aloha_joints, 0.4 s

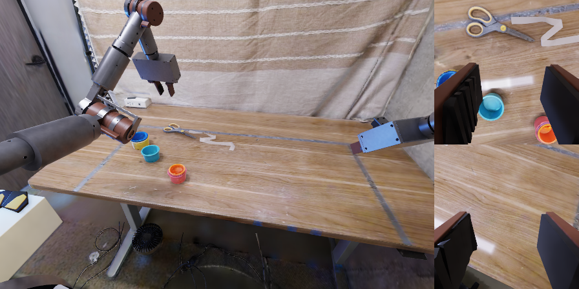R joints -30 78 85 -107 33 123 6, 668 -180 247, 54 34 -77, 54 -84 0, 42. L joints -166 -71 107 -64 -26 117 -19, 798 474 261, 31 -1 -95, 1 -100 1, 39. Torso joints 454. Base. Head 20 35. Camera 144 26 558, 76 28 -58, 34 -94 0
[-2.895, -1.237, 1.875, -1.120, -0.457, 2.048, -0.334, 0.54, -0.520, 1.364, 1.476, -1.865, 0.574, 2.143, 0.096, 0.58, 0.454, 0.000, 0.000, 0.000, 0.350, 0.619]

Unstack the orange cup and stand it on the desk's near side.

[-2.843, -1.236, 1.876, -1.199, -0.501, 2.052, -0.306, 0.53, -0.520, 1.364, 1.476, -1.865, 0.574, 2.143, 0.096, 0.57, 0.454, 0.000, 0.000, 0.000, 0.348, 0.617]
